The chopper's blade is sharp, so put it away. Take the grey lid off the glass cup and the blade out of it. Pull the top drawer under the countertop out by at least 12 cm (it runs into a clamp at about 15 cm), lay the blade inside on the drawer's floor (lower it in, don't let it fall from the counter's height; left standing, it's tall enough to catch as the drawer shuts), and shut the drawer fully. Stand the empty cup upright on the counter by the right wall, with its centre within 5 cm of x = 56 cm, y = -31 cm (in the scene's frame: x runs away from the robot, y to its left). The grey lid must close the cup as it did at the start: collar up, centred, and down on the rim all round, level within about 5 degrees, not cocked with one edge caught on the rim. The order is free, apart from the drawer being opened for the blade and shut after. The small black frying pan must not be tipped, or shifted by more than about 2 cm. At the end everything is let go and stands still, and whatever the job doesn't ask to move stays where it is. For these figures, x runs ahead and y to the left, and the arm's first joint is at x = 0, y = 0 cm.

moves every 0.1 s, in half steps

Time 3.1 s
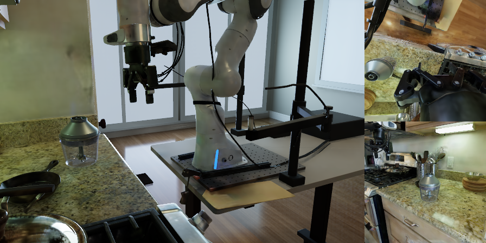C514 R466540464506599491563489423088e553454547

R499506508498504498460
R497514516496506496460
R492532541491516493460
R486550564485526489460
R480574592479540486460
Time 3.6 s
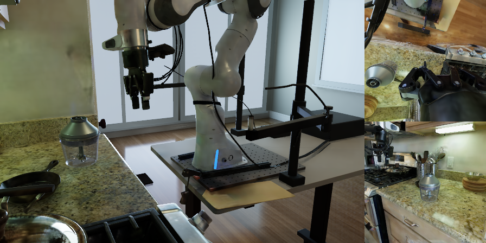C514 R465545470510599488556484419054e553454548

R478588612472548484467
R477598627468554483477
R480602630464556483486
R480602628464558483495
R479602626464560483500
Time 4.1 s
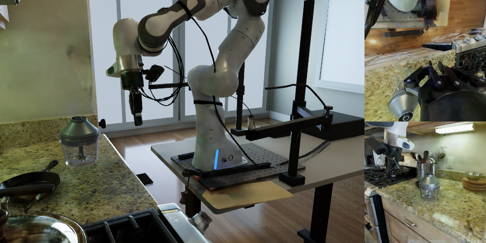C514 R460563493516593466522464410026e554455548

R477602625466560481500
R473606625466560479500
R471610627468558479500
R468614631470558477500
R471622619476560478500
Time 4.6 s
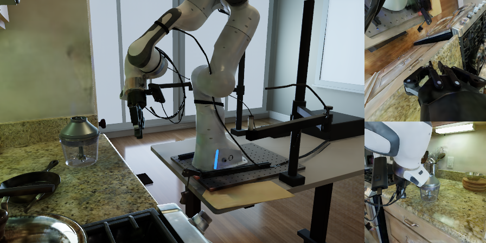C514 R456580515508580440483442420026e541451546

R470628609480562480500
R475636581486562483500
R483642558493562487500
R489646533499560490500
R495648516501560492500
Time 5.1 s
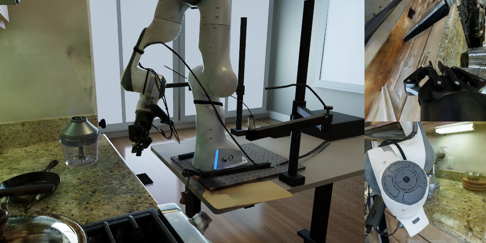C514 R452601523483570430448434446026e505450537

R496636500496552496500
R491624489492546503500
R487604485490534505500e331600449
R483586488491528509500
R483560493491520509500
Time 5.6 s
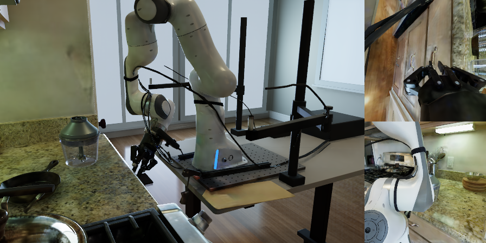C514 R451620518465566433437431465026e474463524

R482538498493516509500
R486520501495510507500
R488508503497506506500
R490500503498504504500
R492498503498504504500
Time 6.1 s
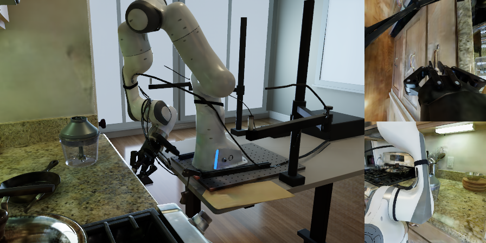C514 R450624518462564433437429469026e466469523

R492498503500504504500
R494498503500504504500
R494496503
R498496502
R498496500
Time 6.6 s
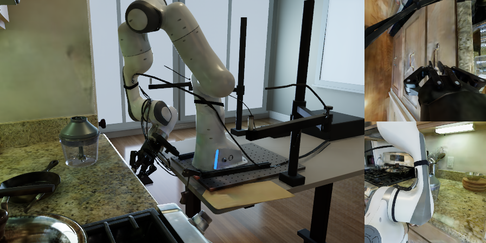C514 R449624519460563434437429469026e466469524

hold
hold
hold
hold
hold
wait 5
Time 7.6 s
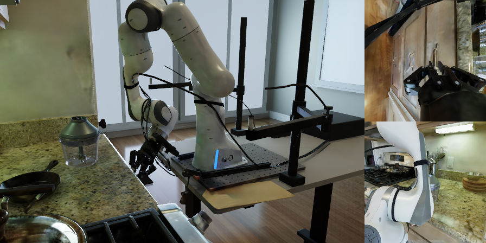C514 R448624518459563434438428470026e466469524

hold
R499500492
R497502484
R492508475
R489514467
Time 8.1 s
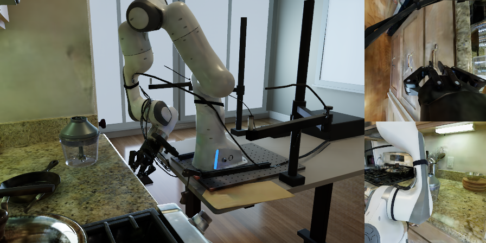C514 R448624517458562434438427471026e467469524

R487522465
R487530467
R490532475
R493534485
R495530492
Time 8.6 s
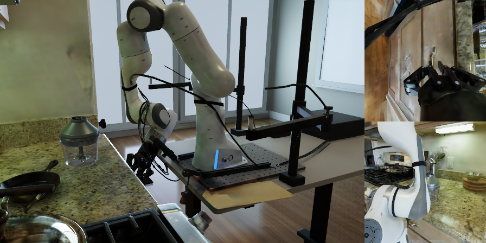C514 R446625511457562434438427472026e466469521

R493528495
R494526497
R494524497
R494524497
R494522499
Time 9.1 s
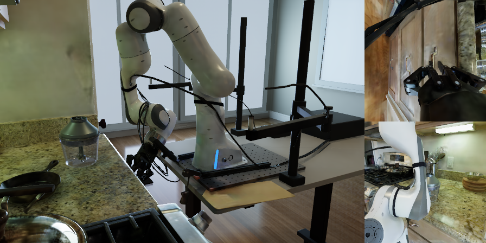C514 R445626511458562434438427471026e466470521

R496520498
R500516500
R504510502
R502502502
R502498502
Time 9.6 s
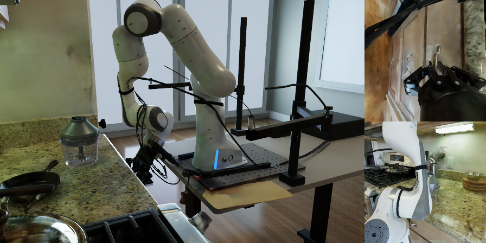C514 R445629511460564434438428468026e463473519

R500494500
R500494500
R500494500
R500494500
R500494500
R500494500
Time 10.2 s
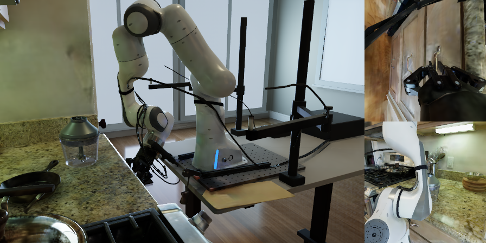C514 R445629511460564434437429469026e463473519

R500494500
R500494500
R500494500498502502475
R500494500498502502475
R500494502498502502478
R498496504500500502487
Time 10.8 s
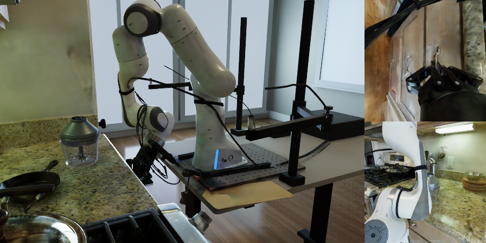C514 R445629510460563434437428470011e463473519

R498496502500500502489
R498496502500500502489
R498496504500500502489
R498496504
R498496502
R498496502
R498496502
R503496506500500500490
R507496507
R519496512503500494490
R532496519505500489490
R547496526507500485490
R559496533510500481490
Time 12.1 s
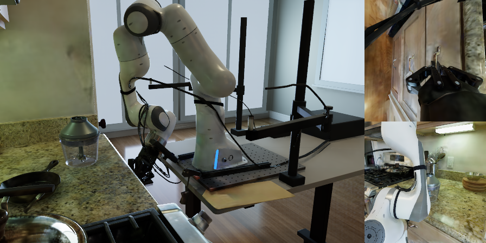C514 R448629512461565435435430469011e464472519

R568496536512500477490
R572496538512498473490
R568496536512498473490
R563496534512498475490
R549496528510498479490
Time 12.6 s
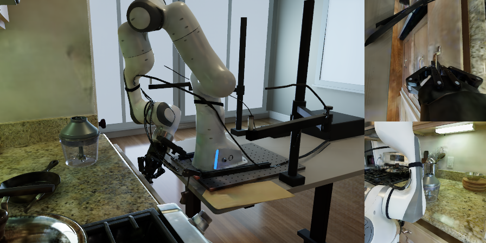C514 R460629517468572438428439466011e467469521

R536496521509498483490
R515496511507498487490
R498496502505498489490e522482498
R492496501505496491514e520484498
R492496501503496494512
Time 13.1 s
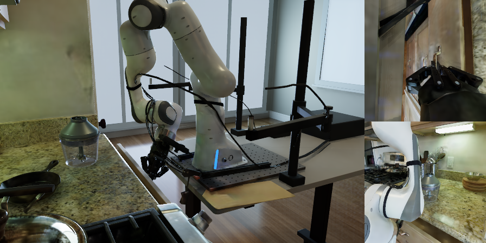C514 R463629519471574440425443466011e468467521

R492496501503496494512
R498500502503496492500
R498502500503496492500
R498504500503496494500
R498506500503496494500
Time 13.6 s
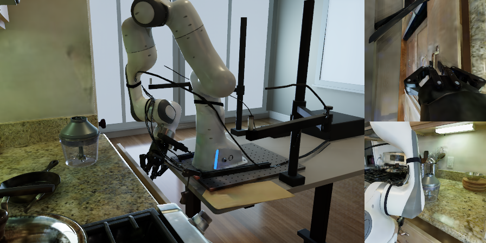C514 R462628519471575441425444465023e471465522

R498506498502496496500
R500508496
R500508496
R500506496
R500500498502498496500
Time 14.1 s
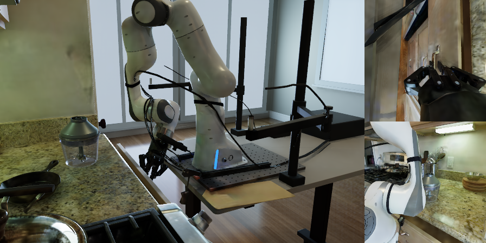C514 R462628519473576441425445464023e471465522

R500494502
R503478510503500492500
R504462520503500492500
R503444528505502489528
R503432532505504489528
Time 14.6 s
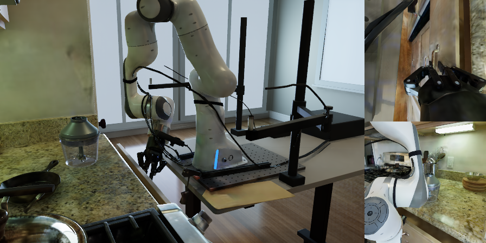C514 R462626521480579442422451460025e475462522

R501418532507506489525
R497406530505506488516
R491396531505506488508
R485390530503508488500
R472400519501508494500
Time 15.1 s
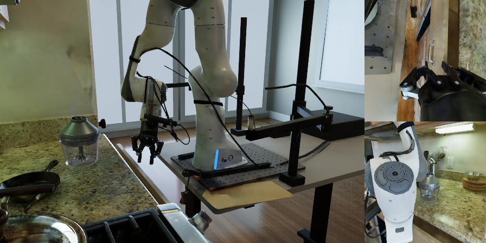C514 R458611532493586450417467456050e501450534

R467414511500510498500
R456442500499510506500
R449468495499508508500
R453496492499504506500
R455514492500504504500
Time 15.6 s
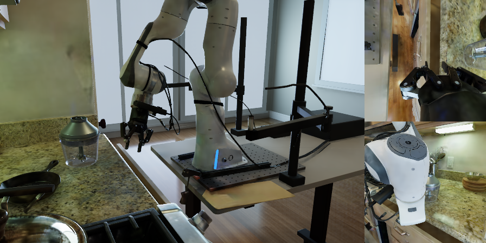C514 R447600533486586451416463459050e517447541

R472540497
R490562503504500500500
R509580511
R517588514506496497500
R519588514504496498500
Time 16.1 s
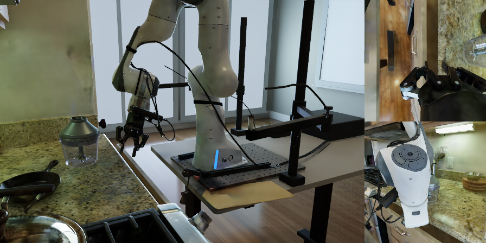C514 R441604533480586453417460461051e505448535

R500500500500500500500
R500500500
R502492496
R512498495
R516500495e511498505
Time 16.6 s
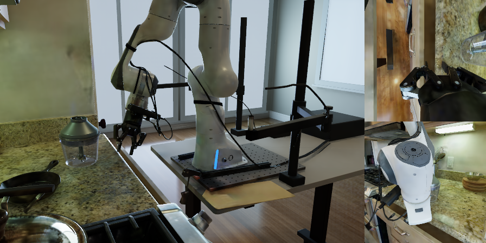C514 R438602533479586453417459461050e506448535

R518502496
R520504496
R520506496
R520506496
R520506496
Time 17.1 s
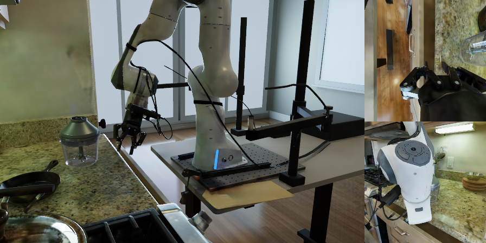C514 R439602533480586453417459461050e507448535

R518506498
R512502499
R506500501
hold
R498498504
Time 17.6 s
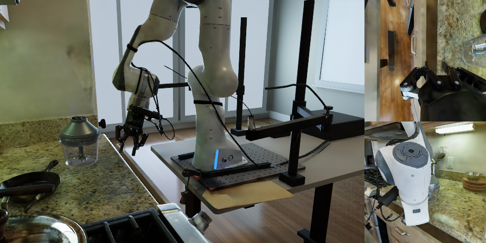C514 R441603532481586453417460461050e507448536

R498498502
hold
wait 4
R506498501
R512496503
R525494508502498498500
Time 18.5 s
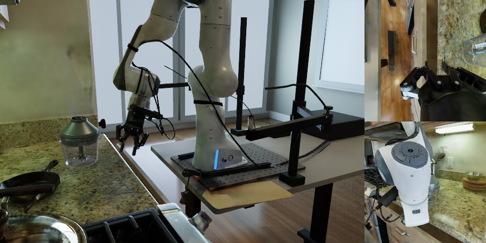C514 R442603533481586453417460461050e508448536

R535492511502498496500
R533490509
R525490508502502496500
R514492505
R506496503
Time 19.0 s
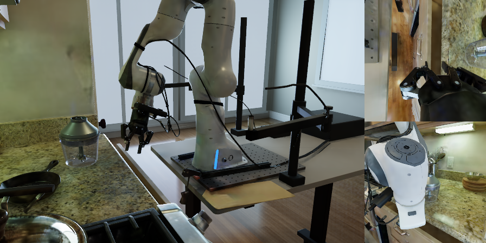C514 R447602534484586452417462459050e514447539

R502498504
R501502506
R501502506
R501502508
R500502504
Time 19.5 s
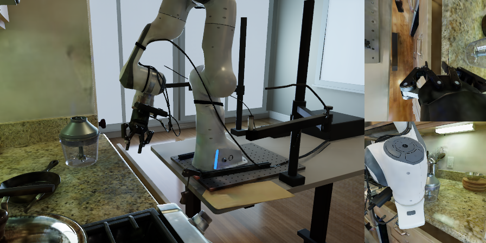C514 R447601535484587453416463460050e515447540

hold
hold
hold
hold
hold
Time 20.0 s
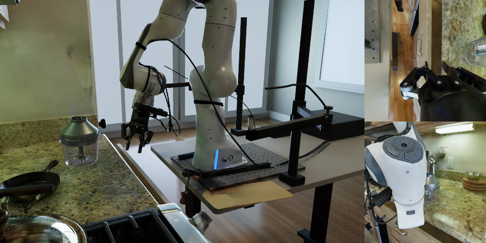C514 R447601535484587453416463460050e515447540

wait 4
R500508500
R498514500
R496530500
R494546503
R492564505502498502500
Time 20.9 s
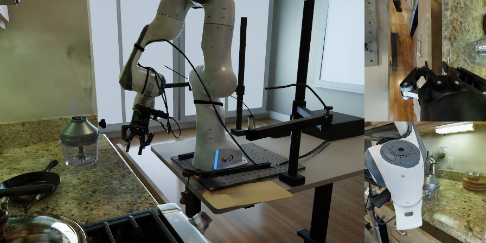C514 R447604533482586453416462462050e511448538

R487574509
R483574512504496500500
R479574512504494500500
R479562510504494500500
R479550508502494502500
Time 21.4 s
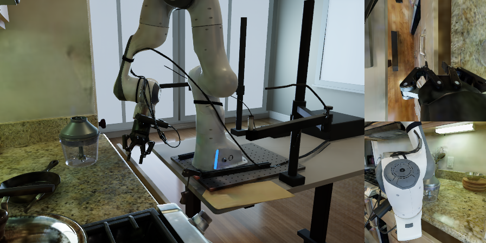C514 R448614534484587454415464461050e494451530

R480534506
R480522504
R484514505
R489508507500498502500
R503506514500498498500
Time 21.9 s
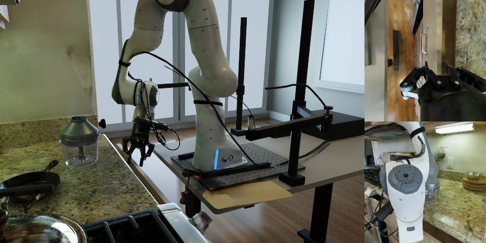C514 R448616535485588455415465460050e489453527

R518504522501498494500
R537504535505498488500
R552502543506498481500
R565500552508500479500
R576500559510500477500
